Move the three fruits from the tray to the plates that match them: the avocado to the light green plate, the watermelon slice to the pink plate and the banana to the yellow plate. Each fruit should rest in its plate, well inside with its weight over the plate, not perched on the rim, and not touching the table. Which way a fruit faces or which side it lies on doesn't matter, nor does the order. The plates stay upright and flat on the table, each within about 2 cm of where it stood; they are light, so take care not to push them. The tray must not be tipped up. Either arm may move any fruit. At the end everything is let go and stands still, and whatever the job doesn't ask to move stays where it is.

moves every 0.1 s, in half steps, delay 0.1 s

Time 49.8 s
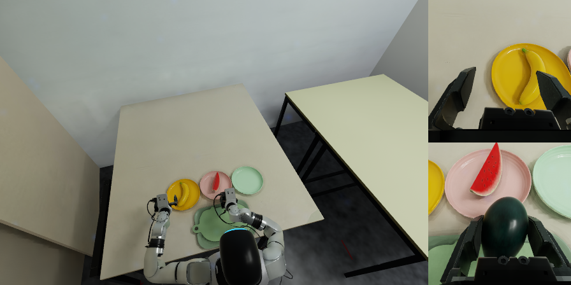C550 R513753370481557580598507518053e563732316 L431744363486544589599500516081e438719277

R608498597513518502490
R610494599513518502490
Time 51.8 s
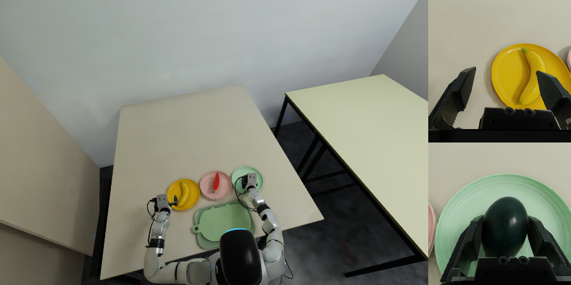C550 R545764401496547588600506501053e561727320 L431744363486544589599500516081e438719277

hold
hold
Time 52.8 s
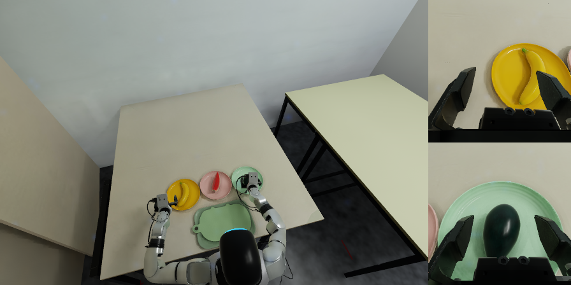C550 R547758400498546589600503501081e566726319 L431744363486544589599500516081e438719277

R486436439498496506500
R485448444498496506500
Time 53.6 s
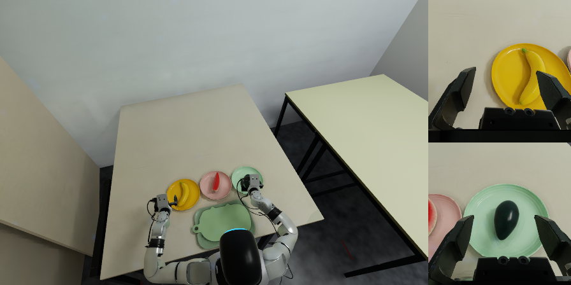C550 R545746389495546589600505503081e576724314 L431744363486544589599500516081e438719277

R504502498
hold
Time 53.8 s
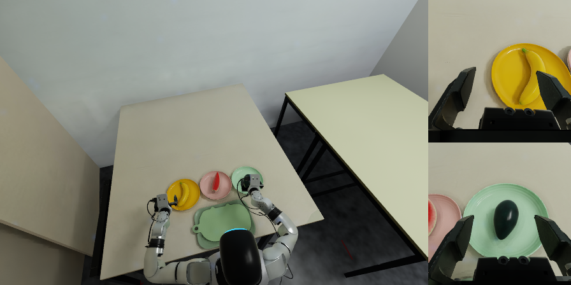C550 R545746389495546589600506502081e576724314 L431744363486544589599500516081e438719277

hold
hold
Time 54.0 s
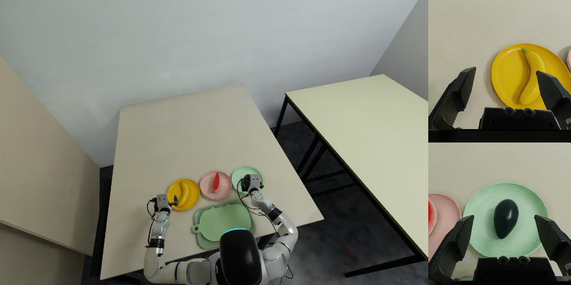C550 R545746389495547588600506502081e576724314 L431744363486544589599500516081e438719277

hold
hold
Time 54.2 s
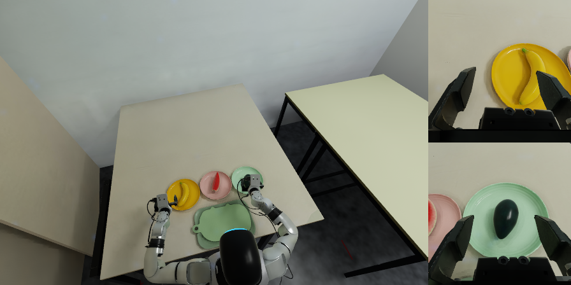C550 R545746389495546588600506502081e576724314 L431744363486544589599500516081e438719277

hold
hold
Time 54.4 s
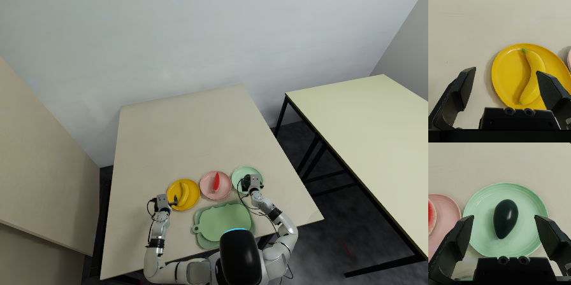C550 R546746389495547588600506502081e576724314 L431744363486544589599500516081e438719277

hold
hold
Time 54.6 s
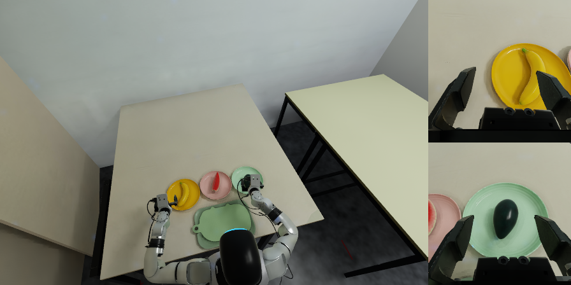C550 R546746389495547588600506502081e576724314 L431744363486544589599500516081e438719277

hold
hold
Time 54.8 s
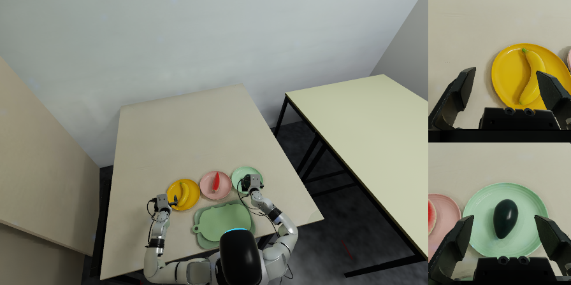C550 R546746389495547588600506502081e576724314 L431744363486544589599500516081e438719277

hold
hold
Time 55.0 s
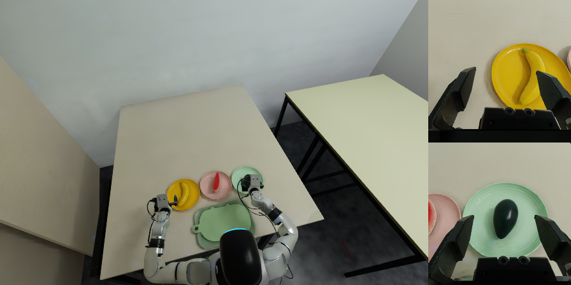C550 R546746389495547588600506502081e576724314 L431744363486544589599500516081e438719277

hold
hold
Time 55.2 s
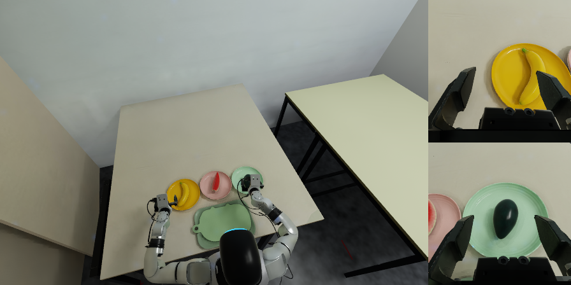C550 R546746389495547588600506502081e576724314 L431744363486544589599500516081e438719277

done
